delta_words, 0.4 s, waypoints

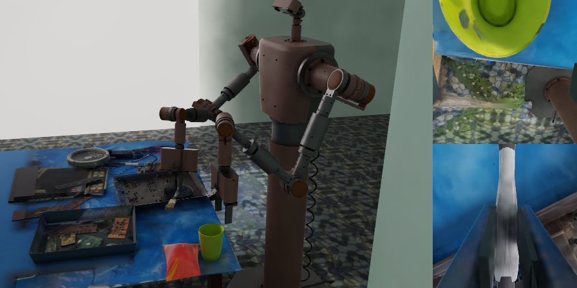R -150 799 1678, -5 96 -28, -98 1 19, 11. L 23 737 1362, -2 100 3, -35 -3 94, 78. Camera 888, 0 34 94, 100 0 0

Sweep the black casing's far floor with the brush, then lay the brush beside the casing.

R right 27 down 7 near 31 tipnear 3 tipleft 1 close 7 L left 1 down 1 away 2 tipaway 0
